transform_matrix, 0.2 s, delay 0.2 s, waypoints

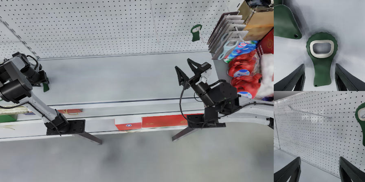R 166 -208 349, 84 52 15, 52 -85 2, 62. L 278 569 19, 2 1 -100, 30 -95 0, 51. Camera -187 -3 928, 39 -1 -92, -4 -100 -1
right matrix: -0.139 0.520 0.843 0.166 -0.062 -0.854 0.517 -0.208 0.988 0.020 0.151 0.349; gripper: 0.062
left matrix: 0.954 0.299 0.017 0.278 0.299 -0.954 0.010 0.569 0.020 -0.004 -1.000 0.019; gripper: 0.051

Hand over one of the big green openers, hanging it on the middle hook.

right matrix: -0.152 0.459 0.875 0.166 -0.078 -0.889 0.452 -0.196 0.985 0.000 0.171 0.343
left matrix: 0.951 0.309 0.001 0.278 0.309 -0.951 0.000 0.566 0.001 0.000 -1.000 0.011; gripper: 0.050
